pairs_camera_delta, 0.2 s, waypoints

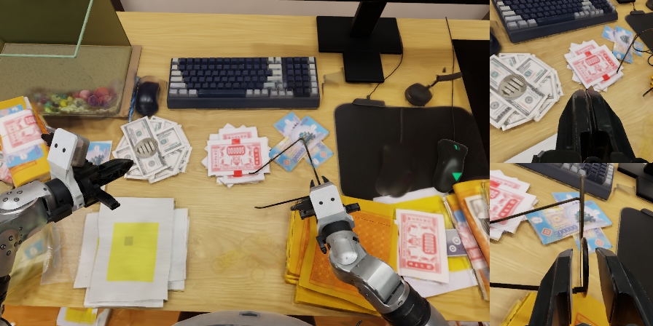R 148 39 639, -10 -68 72, 93 -33 -18, 18. L -202 1 546, 57 -38 73, 81 38 -44, 0. Camera 701, 0 -38 -92

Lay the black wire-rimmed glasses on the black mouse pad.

R: grip=-3 | L: position x=+0 y=+0 z=+0
